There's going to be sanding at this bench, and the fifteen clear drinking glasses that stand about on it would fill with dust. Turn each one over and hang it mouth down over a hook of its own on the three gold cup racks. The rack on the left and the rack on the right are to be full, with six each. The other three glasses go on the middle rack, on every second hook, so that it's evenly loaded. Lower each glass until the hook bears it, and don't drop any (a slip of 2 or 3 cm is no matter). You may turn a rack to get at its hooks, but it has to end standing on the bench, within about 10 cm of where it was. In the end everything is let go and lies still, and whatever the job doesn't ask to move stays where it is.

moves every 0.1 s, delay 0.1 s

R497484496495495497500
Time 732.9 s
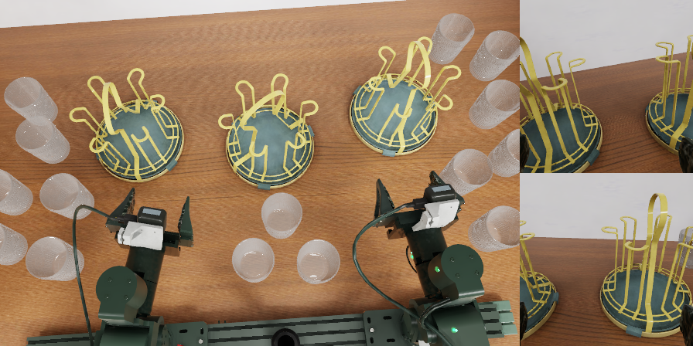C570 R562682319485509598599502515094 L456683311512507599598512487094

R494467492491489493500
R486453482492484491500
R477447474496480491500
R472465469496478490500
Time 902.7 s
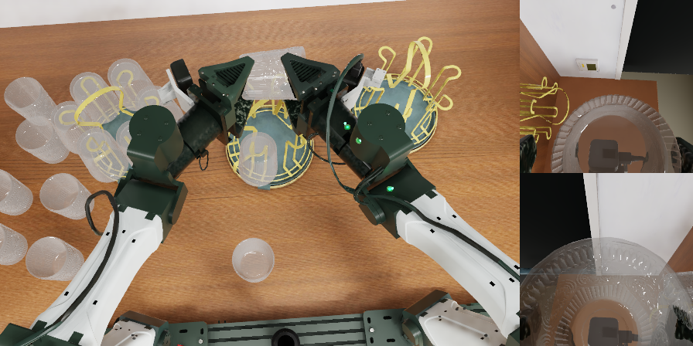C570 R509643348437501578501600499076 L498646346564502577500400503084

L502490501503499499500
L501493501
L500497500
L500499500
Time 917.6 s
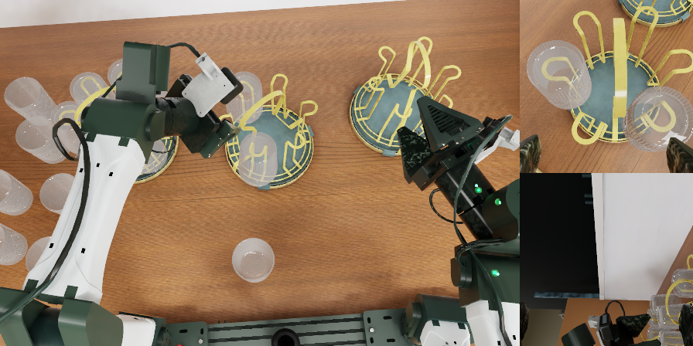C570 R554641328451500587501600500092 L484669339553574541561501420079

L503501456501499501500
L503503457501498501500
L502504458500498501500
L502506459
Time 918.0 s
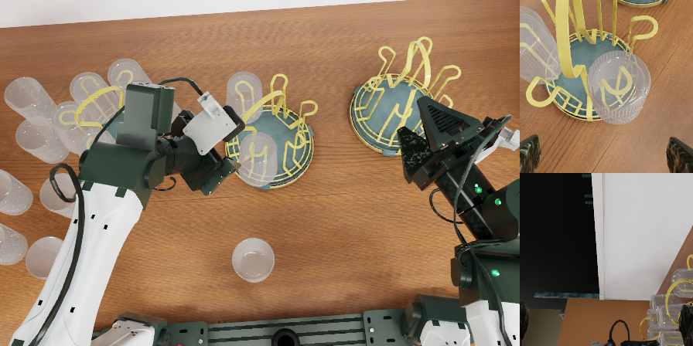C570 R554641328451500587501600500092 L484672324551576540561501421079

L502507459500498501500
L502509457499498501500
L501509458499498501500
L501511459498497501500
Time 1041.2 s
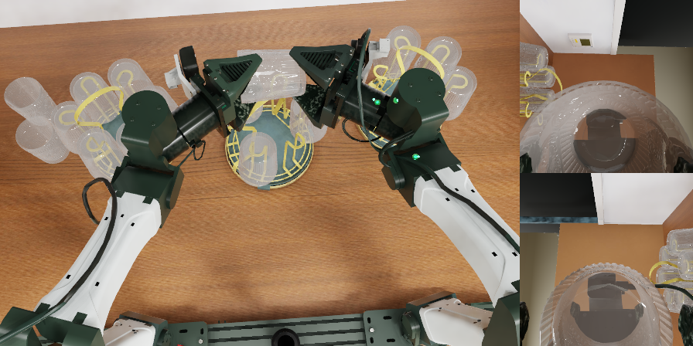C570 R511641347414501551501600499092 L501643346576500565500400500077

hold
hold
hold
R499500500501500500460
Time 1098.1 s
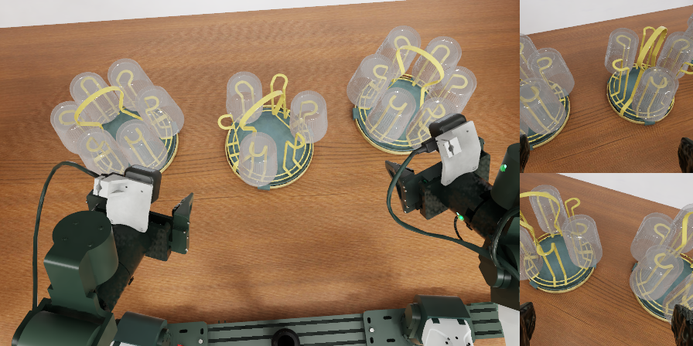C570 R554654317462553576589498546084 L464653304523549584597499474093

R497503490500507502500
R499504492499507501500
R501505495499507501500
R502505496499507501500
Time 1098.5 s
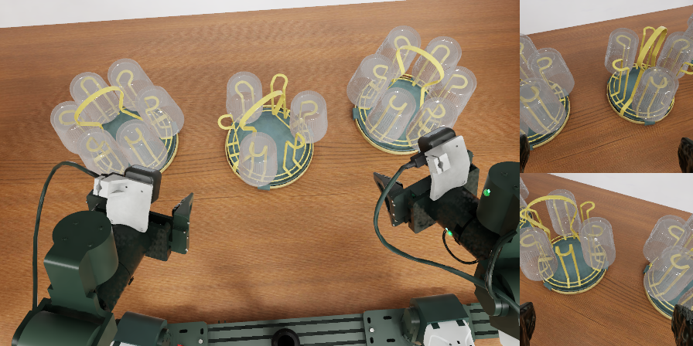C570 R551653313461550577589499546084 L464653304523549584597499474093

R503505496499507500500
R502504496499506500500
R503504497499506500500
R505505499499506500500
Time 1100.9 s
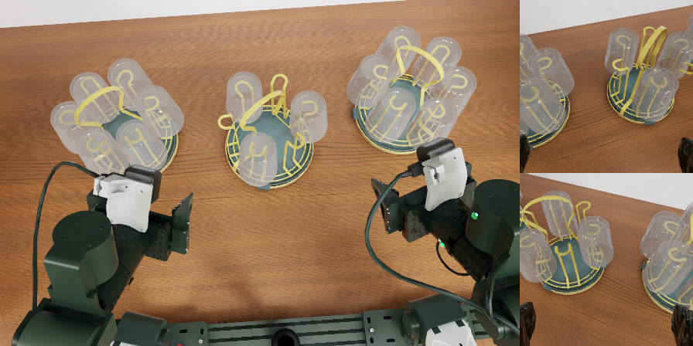C570 R550653310465550579591499541084 L464653304523549584597499474093

hold
hold
hold
hold
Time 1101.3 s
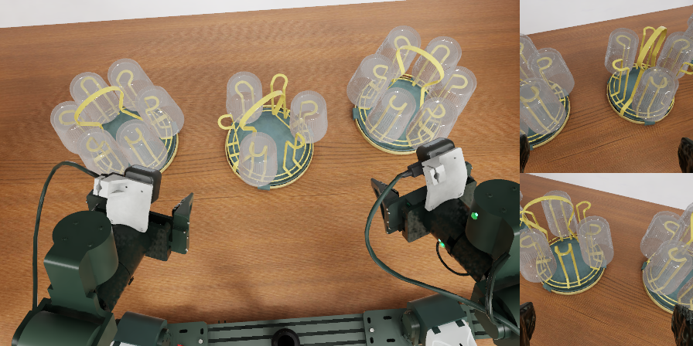C570 R550653310465550579591499541084 L464653304523549584597499474093

done
